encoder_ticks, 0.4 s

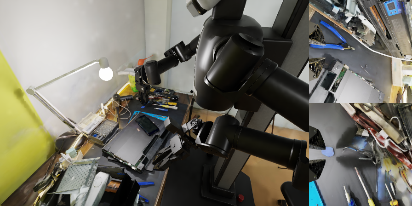R joints -46 -28 71 -99 -152 -87 -74, 412 -162 38, 0 -1 -100, -92 40 0, 17. L joints 66 23 -3 -149 31 23 50, 190 303 100, 63 35 -69, 36 -92 -14, 22. Camera 85 662 717, 23 -76 -61, -96 -29 0
1523,1730,2858,921,318,1054,1203,17,2802,2309,2013,350,2406,2307,2614,22

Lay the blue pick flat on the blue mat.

1519,1743,2847,943,315,1040,1204,17,2802,2309,2013,350,2406,2307,2614,23
